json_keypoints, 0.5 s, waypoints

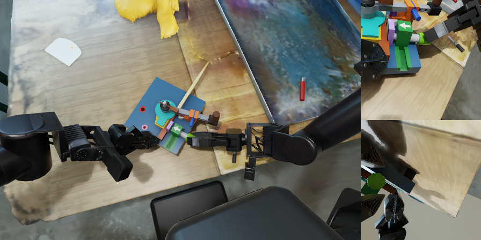R 305 -36 63, 32 91 -27, -38 39 84, 46. L 330 86 69, 3 -67 -74, -59 58 -56, 1. Camera 170 38 709, 31 -8 -95, -25 -97 0
{"right": {"points": [266.1, -145.1, 96.0, 317.4, -49.1, 35.6, 292.2, -23.5, 91.2]}, "left": {"points": [326.4, 167.1, 157.5, 323.5, 92.4, 63.0, 336.1, 80.0, 74.9]}}

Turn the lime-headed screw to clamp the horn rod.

{"right": {"points": [255.6, -175.8, 108.2, 307.1, -79.5, 48.2, 281.2, -53.9, 104.5]}, "left": {"points": [326.5, 167.1, 157.5, 323.6, 92.7, 62.7, 336.6, 80.0, 74.8]}}
